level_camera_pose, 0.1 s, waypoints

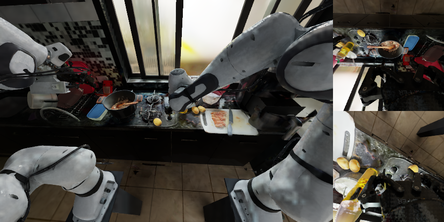R 35 586 551, -3 99 13, -89 4 -45, 77. L -420 304 488, 5 86 51, -100 3 4, 87. Camera 717, -3 71 70, 100 4 0
R509647388497599513411504455077 L395576372505586551400503504087

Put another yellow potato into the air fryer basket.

R497651388498599510411503454077
